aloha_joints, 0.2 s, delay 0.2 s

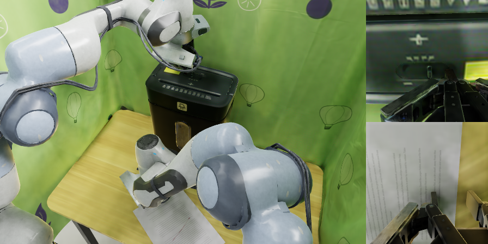R joints 6 31 39 -127 -36 146 103, 366 95 15, 0 0 -100, 52 86 0, 44. L joints 1 18 -24 -80 14 111 -24, 683 100 406, 27 0 -96, 0 100 0, 0. Camera -84 -211 1001, 64 27 -72, 39 -92 0
[0.023, 0.314, -0.422, -1.395, 0.244, 1.939, -0.417, 0.00, 0.108, 0.533, 0.680, -2.211, -0.630, 2.556, 1.804, 0.50]

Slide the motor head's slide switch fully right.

[0.020, 0.320, -0.422, -1.387, 0.238, 1.933, -0.417, 0.00, 0.104, 0.525, 0.685, -2.217, -0.628, 2.551, 1.801, 0.45]
